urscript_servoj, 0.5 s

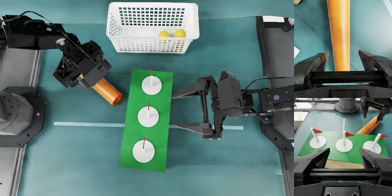R joints 2 -15 56 -2 -18 1, -9 -67 178, -3 93 -38, 100 4 0, 67. L joints 29 -6 39 -5 56 74, 128 207 81, -7 -6 -100, -75 66 1, 66. Camera -129 4 690, 29 2 -96, 2 -100 -1
servoj([0.0366, -0.2683, 0.9789, -0.0320, -0.3202, 0.0218]) # right
rq_move(2) # right
servoj([0.5085, -0.1024, 0.6826, -0.0942, 0.9734, 1.2853]) # left
rq_move(3) # left

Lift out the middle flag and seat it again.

servoj([0.0321, -0.3166, 0.9904, -0.0575, -0.2731, 0.0515]) # right
rq_move(0) # right
servoj([0.5066, -0.1644, 0.6129, -0.0877, 1.0839, 1.2644]) # left
rq_move(0) # left
